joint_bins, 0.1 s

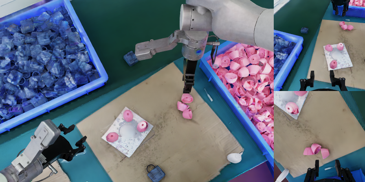R joints 101 37 -134 -76 62 44 56, 408 -254 85, -25 12 -96, 84 -47 -27, 38. L joints -22 58 39 -108 -37 27 -38, 399 90 129, 28 -77 -57, -94 -34 0, 37. Camera 169 26 1011, 29 -14 -95, -45 -89 0

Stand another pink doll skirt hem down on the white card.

123 128 134 135 114 124 141 133 128 128 128 128 128 128 128 139
